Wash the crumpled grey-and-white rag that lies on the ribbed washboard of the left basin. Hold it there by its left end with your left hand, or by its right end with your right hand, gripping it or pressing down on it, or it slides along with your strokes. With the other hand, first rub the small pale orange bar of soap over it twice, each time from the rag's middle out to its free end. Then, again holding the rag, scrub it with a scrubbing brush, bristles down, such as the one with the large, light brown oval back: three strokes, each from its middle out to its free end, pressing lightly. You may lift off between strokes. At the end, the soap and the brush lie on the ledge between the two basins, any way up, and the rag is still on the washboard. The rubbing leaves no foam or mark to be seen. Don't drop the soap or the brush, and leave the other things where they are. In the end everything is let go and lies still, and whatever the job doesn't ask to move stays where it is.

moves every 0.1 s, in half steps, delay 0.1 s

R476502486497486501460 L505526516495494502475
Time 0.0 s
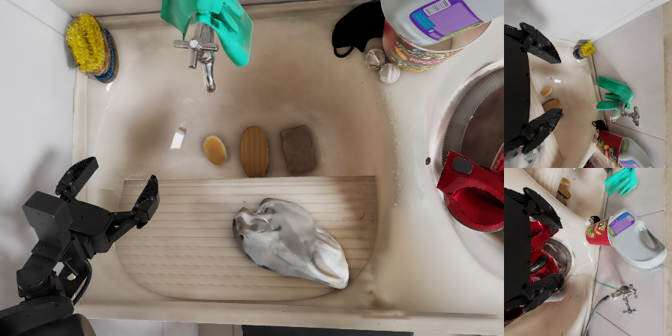C579 R585680271482559579597498524106e577669151 L417680276523558578596501471105e416669155

R450506471496474504460 L509550531487488503475
R461506474496480503460 L516542526491492500479
R462506472495478502460 L517540529491492500490
R449506468495472502460e535474475 L515554534487488503500
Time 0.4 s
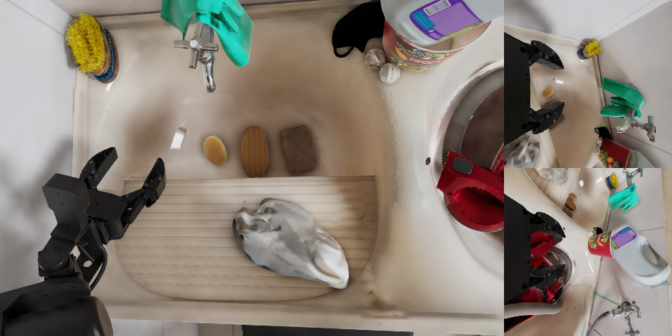C579 R579681268471560575594501535068e578667148 L418687280517562576597501477082e417671160

R463506475496480500460 L519540529491492500500
R463506471494478499474 L519542529491492500500
R448504465495470502487 L512554535488488501500e516510553
R460506473495478502495 L518542527489492499500e511508541
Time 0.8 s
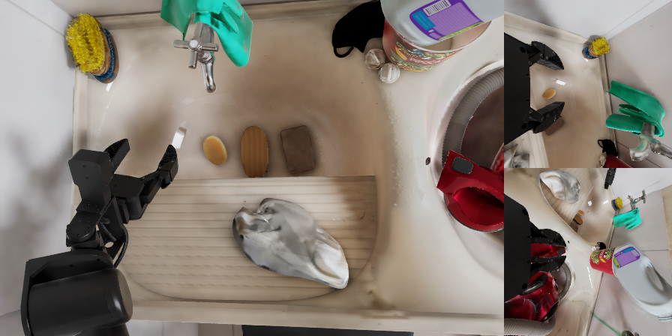C579 R568681261456562565584504554021e585662144 L419698286509569572599502487081e421674170

R460510473495478502500 L514540527489492499500
R447508467495472502500 L515552534487488500500
R458508473495478502500 L516546526489490499500
R455510473493478501500 L516544526489490499500
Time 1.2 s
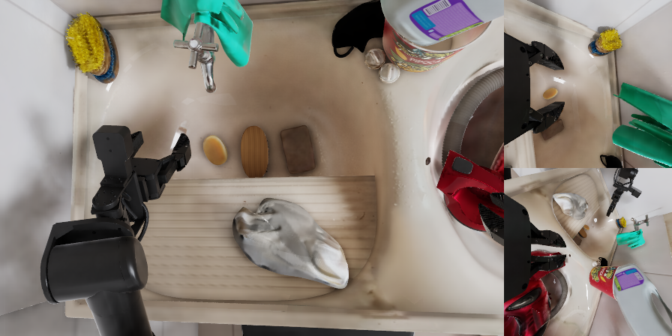C579 R559682255444563554574507567019e590659142 L421708292503575566600501494081e425675180

R446512469493472501500 L513556529485486499500
R457510474495478502500 L518544522487492498500
R455514473493478501500 L517546520487490498500
R443516467491470500500 L513560520483486498500
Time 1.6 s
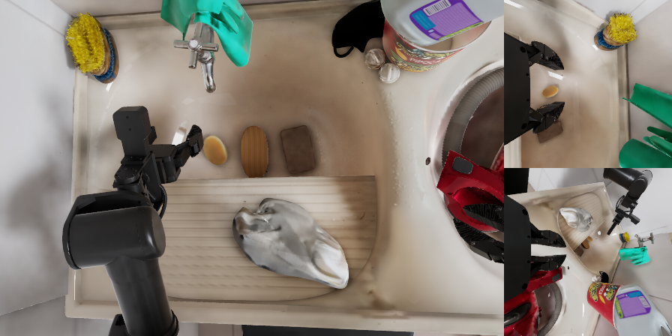C579 R549684250436565541562511578019e595656144 L423718297498581559600501502081e432676188

R456512476495476502500 L518546513487490496500e520496537
R457514479495478502500 L513542511487490498500
R444520473491472500500 L504554506483486498500
R453514477494476499500 L511544505486490497500
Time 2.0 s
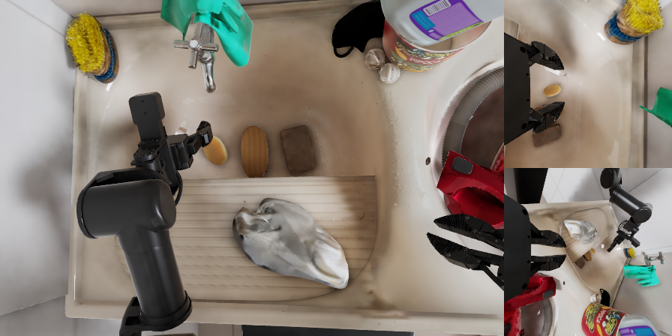C579 R539688245429566526546515587019e600655149 L426728299494587549599501511081e437675196

R454516480496478500500 L510540503486490497500
R445522475493472501500 L508550497482486496500
R454520480493478501500e524494547 L506542496487490496500
R453522481494478499500 L504542497487490496500
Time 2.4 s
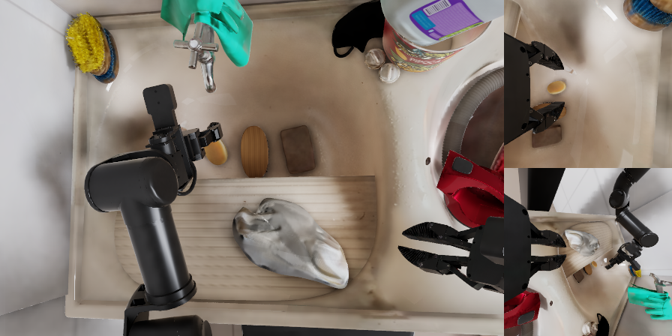C579 R529691240426567510530520593019e605654158 L428738299492592539598500519081e439673203

R446528478493472496500 L507554495484486497500
R453522481494476499500 L507546495486490497500
R453522481494478499500 L506548492487490496500
R452524481495476497500 L507550495487488496500
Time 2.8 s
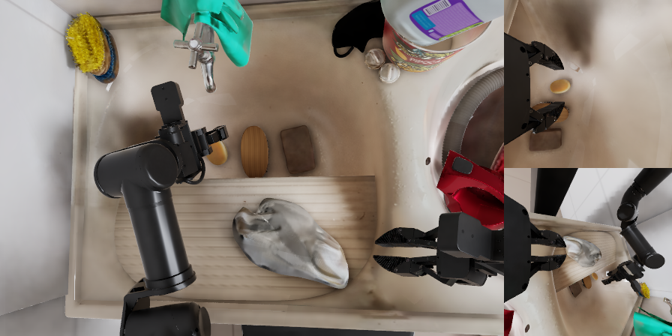C579 R521695236426567496517524596019e608654167 L429747297492595529597501525081e439672207

R454522480495476497500 L505550489487490496500
R476512490496486498500 L504526497493496496500
R479510492498490499500 L504522497496496498500
R477512493498490499500 L503524499496496498500e477496506
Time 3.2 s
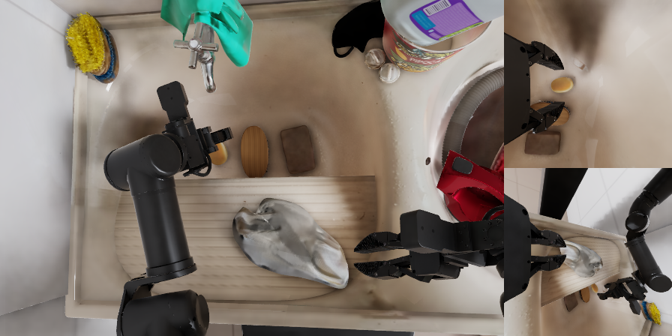C579 R513700233429568483503527596019e606656178 L430756296493597521595500531081e438669212

R474512489496488500500 L501526494495496497500e471494508
R479508492496490500500 L492522494
R485506495498492499500 L500516496497498501500
R488506496 L502512496
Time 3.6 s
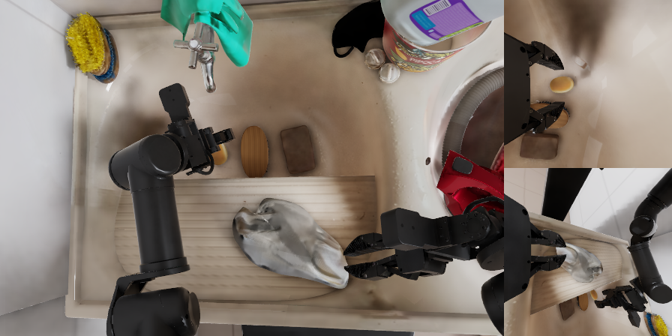C579 R508702231431568476496529596019e604657183 L431760295493598519594500534081e435668213

R488506496498496499500 L500510500496498498500e479494507
R488506496498494499500 L503512499e473492509
R488504496500494500500 L492512498
R488504496500496500500 L500512496497498501500
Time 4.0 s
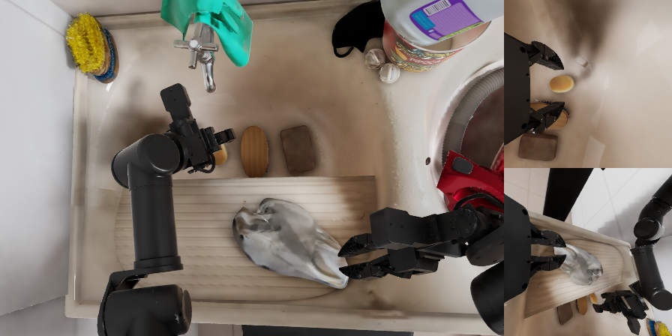C579 R506703230432568473493530595019e603658185 L431763295494598517594500535081e432667215

R493502496 L500504500
Le490498502
Le489498499
L495502497
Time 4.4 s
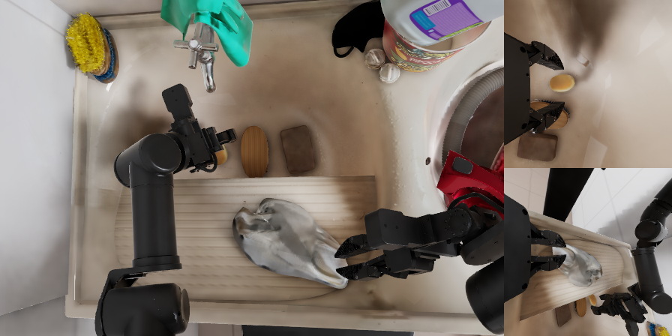C579 R505704230432568473492530595019e602659186 L432764295495599516593499536081e432667215

hold
hold
hold
hold
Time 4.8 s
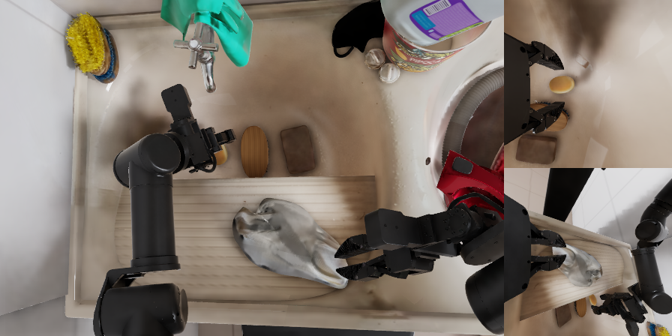C579 R505704230432568472492530595019e602659186 L431764295493598516593500536081e431667215

hold
hold
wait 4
L498504499500500500491
L498510499500498500491
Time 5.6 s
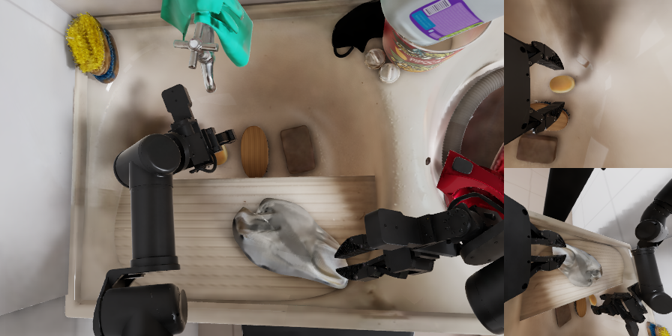C579 R505704230432568472492530595019e602659186 L431764295494599516593500536081e431667215

L498512499500498500493
L500510500
L500510500501498498500e483496503
L498510499e481496502
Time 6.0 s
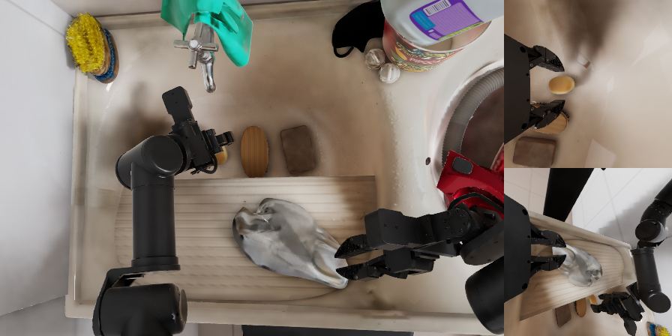C579 R505704230432568472492530595019e602659186 L431766294493598516593500537072e431667215

L491512496499498502500
L501512498
L502510501
L502510501
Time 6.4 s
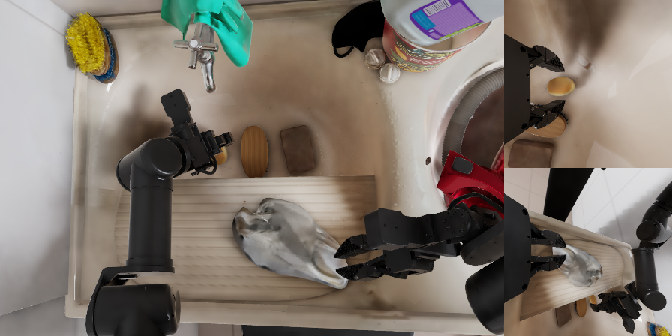C579 R505704230432568472492530595019e602659186 L430769294493598516592500539072e429666216

L502510501500498500500
L502510501e488494507
L504510502e485492508
L494512499
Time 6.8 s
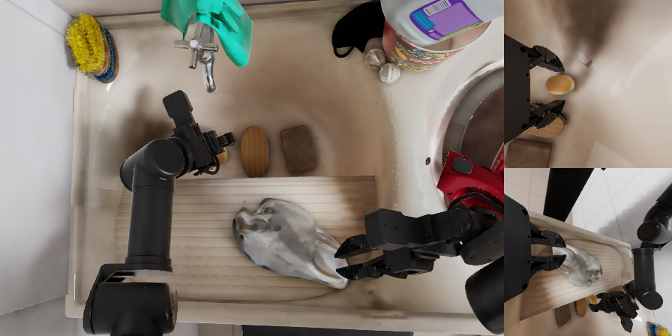C579 R505704230432568472492530595019e602659186 L431771294494599516591499540072e428666217

L500510500
L501508503
L503510504
L504510502
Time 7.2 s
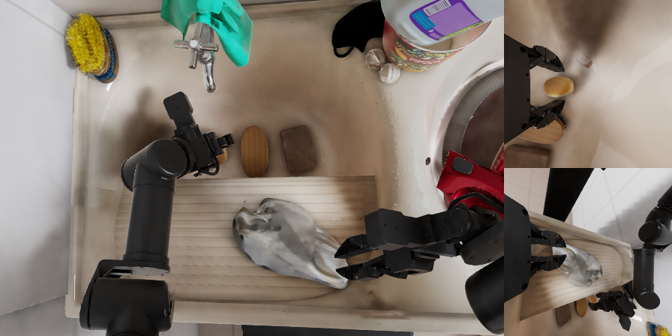C579 R505704230432568472492530595019e602659186 L429773294493598516592500540072e427665218

L504508502
L505506503
L507504504
L500500500
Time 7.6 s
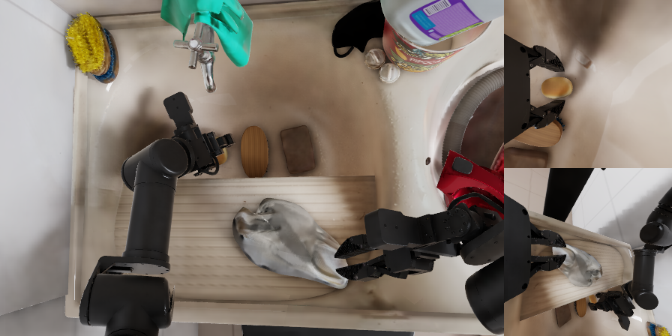C579 R505704230432568472492530595019e602659186 L429774294493598516592500540072e427664219

L500500500
hold
L503498499
hold
hold
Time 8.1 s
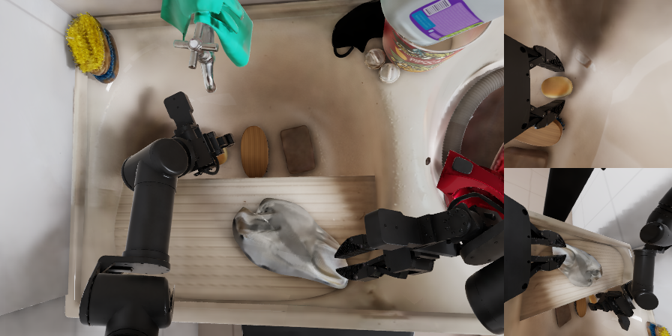C579 R505704230432568472492530595019e602659186 L429774294493598516592500540072e427664219

hold
hold
R500504500 L504496502500500500460
R498506499 L506492505500500500460
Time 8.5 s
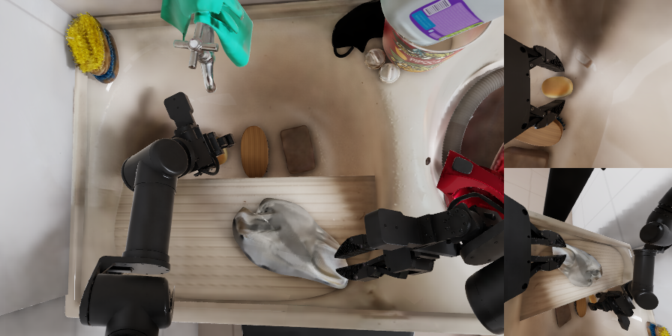C579 R505704230432568472492530595019e602659186 L429774294493598516592500540072e427664219

R496508498 L505494503500500500460
R496508498 L504498500500500500460
R496508498 L506498501500500500460
R497510496 L504500500500500500460
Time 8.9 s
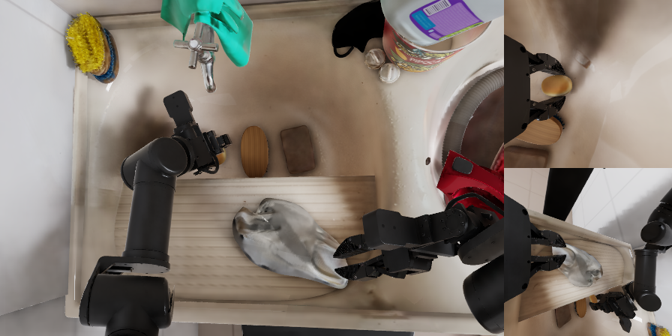C579 R505705230432568472492530595019e602659186 L429773295492598516592501540054e427664219

R497508496 L506470505504500500490
R497508496 L507440508508502502490e474520454
R496506498 L501430512512502504490e469518454
R497506496 L495432506512504508490
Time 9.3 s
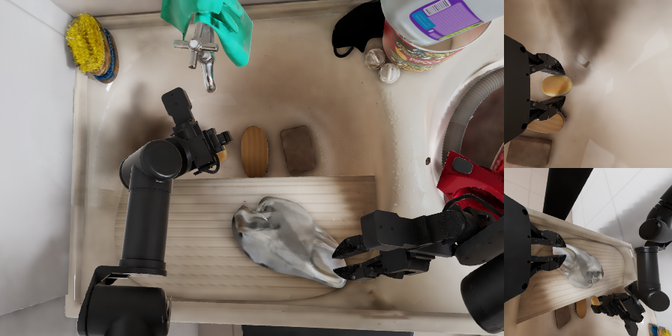C579 R504706229432568472492530595019e601659186 L430765296492598519592500540054e425666214

R499508497 L504432504511506505490
R498508499 L501430507512504504490
R496508498502502501500 L496428507513504504490
R496506498 L500428504515504505490
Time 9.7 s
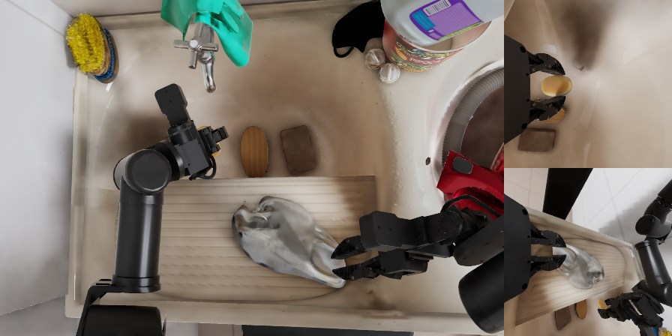C579 R503707229432568473492530595019e601660185 L431751297489596527593500537054e422669206

R500506496 L501430503515504505490
R498504499 L504430500517506506490e477504464
R498506499 L502428501519506507490e473502464
R498506499 L504432497516506508490
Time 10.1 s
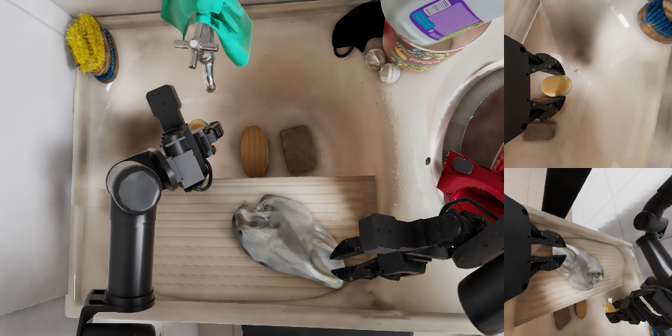C579 R503708229432568473492529595019e601660184 L431737298487592537594499535054e420671199

R499508497 L509432495517506506490
R497508496 L507428495520508505490
R497508496 L506430492519506507490
R497508496 L510432485517506506490
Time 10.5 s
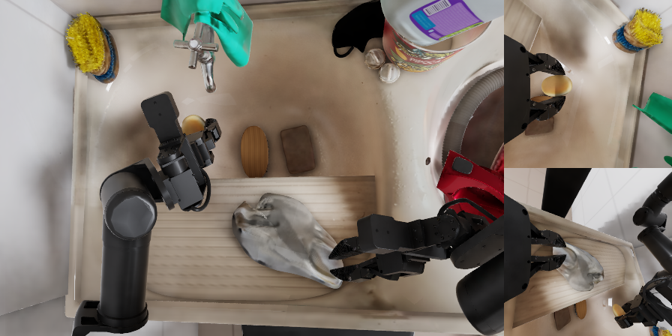C579 R503709229432568474492529595018e601660184 L433721297484585551596500529054e416672192

R499508497 L518434478516508503490
R499508497 L516440477516508503490
R499508497 L510464485510506503490
R499506497501502498500 L508474484507504504490
